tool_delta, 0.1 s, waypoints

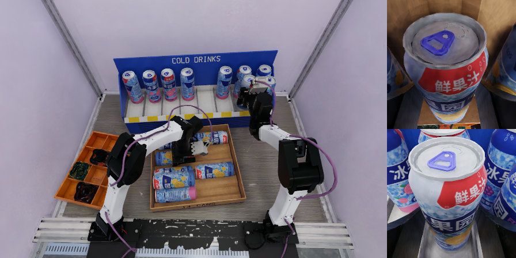R 239 676 657, -6 3 100, 100 0 6, 64. L -95 852 405, -3 100 -3, 10 -3 -99, 64. Camera 892, -1 83 56, 100 2 0

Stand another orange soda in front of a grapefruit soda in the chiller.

R466499493501490499515 L502498502499499500460
